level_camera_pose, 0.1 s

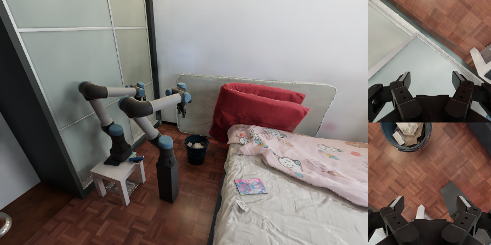R -25 735 1426, -1 100 -3, 44 -2 -90, 85. L -533 785 1716, -35 93 11, 25 21 -95, 68. Camera 1485, 0 49 87, 100 0 0
R494684607499600497544498410085 L367696679465593511525521405068

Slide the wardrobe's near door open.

R494684606 L359710700441577526498530405053
